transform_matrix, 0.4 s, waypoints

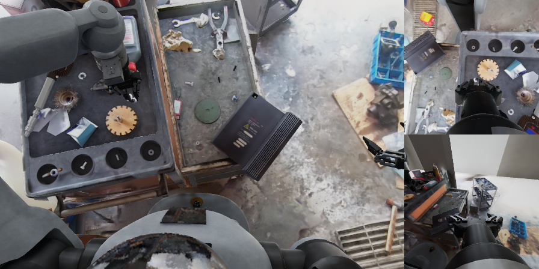R 302 -471 180, 77 29 -57, 36 -93 2, 102. L 420 188 46, -17 -4 -99, -26 97 0, 17. Camera 101 -27 868, 25 1 -97, 2 -100 0
right matrix: 0.530 0.365 0.765 0.302 0.222 -0.931 0.290 -0.471 0.818 0.016 -0.574 0.180; gripper: 0.102
left matrix: -0.951 -0.260 -0.166 0.420 -0.257 0.965 -0.042 0.188 0.171 0.002 -0.985 0.046; gripper: 0.017

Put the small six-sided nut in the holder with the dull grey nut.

left matrix: -0.952 -0.256 -0.166 0.293 -0.252 0.967 -0.045 0.139 0.172 -0.001 -0.985 0.051; gripper: 0.005
